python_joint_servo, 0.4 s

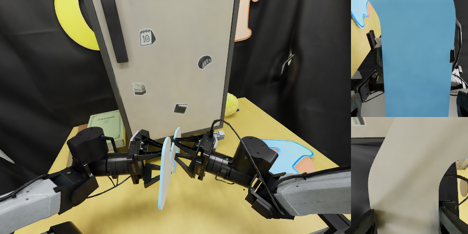R joints 51 86 30 62 -21 93, 218 52 237, 31 95 11, 2 11 -99, 58. L joints -24 49 20 22 55 -82, 180 78 231, 19 -98 -6, -4 -7 100, 89. Camera -81 0 550, 82 14 -56, 12 -99 -7
right.servo_j([0.882, 1.493, 0.531, 1.082, -0.371, 1.624])
right.gripper.move(0.058)
left.servo_j([-0.422, 0.850, 0.353, 0.389, 0.959, -1.430])
left.gripper.move(0.089)

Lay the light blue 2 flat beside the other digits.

right.gripper.move(0.018)
left.servo_j([-0.476, 0.873, 0.356, 0.445, 0.884, -1.457])
left.gripper.move(0.088)
